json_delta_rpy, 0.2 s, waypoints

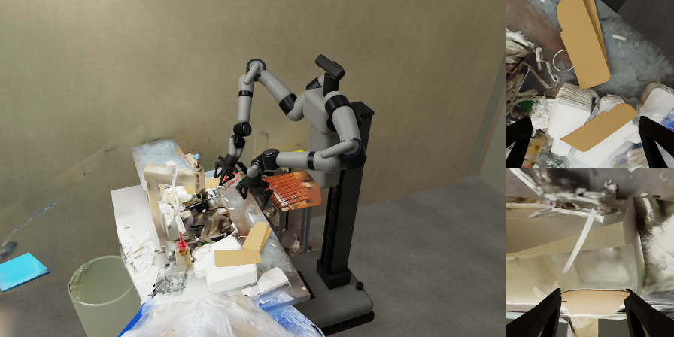R 430 -137 146, 56 5 -83, -13 99 -2, 53. L 364 161 231, 0 0 -100, -57 82 0, 89. Camera 812 1451 1320, -27 -78 -56, -95 32 0

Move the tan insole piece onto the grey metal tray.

{"right": {"grip": 0.52}, "left": {"position": {"x": 0.2, "y": 0.0, "z": 0.1}, "rotation": {"roll": -0.1, "pitch": 0.0, "yaw": 0.1}, "grip": 1.00}}
